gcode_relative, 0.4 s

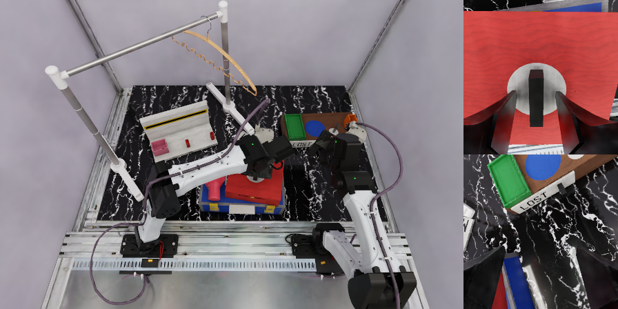R 275 -308 196, 81 -16 -56, -36 -89 -27, 86. L 217 -73 163, 48 -9 -87, -17 -98 0, 45. Camera -171 12 947, 50 0 -86, 0 -100 0

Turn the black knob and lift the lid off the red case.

T2 G91 G1 X0.1 Y0.1 Z-0.8 A0.0 B0.0 C0.0 S44.3
